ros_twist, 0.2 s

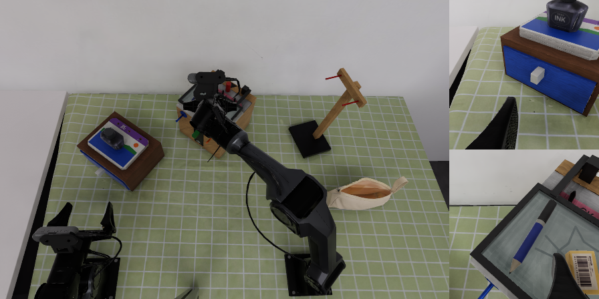R 465 -12 205, 71 -1 -71, 0 -100 1, 35. L 163 299 148, 98 -2 -21, 0 -100 6, 100. Camera -9 4 851, 44 -8 -90, -2 -100 7

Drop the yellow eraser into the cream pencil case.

right_twist: {linear: {x: 0.000, y: -0.001, z: -0.007}, angular: {x: 0.00, y: 0.00, z: 0.00}}
right_gripper: {position: 0.035}
left_twist: {linear: {x: 0.000, y: 0.000, z: 0.000}, angular: {x: 0.00, y: 0.00, z: 0.00}}
left_gripper: {position: 0.100}
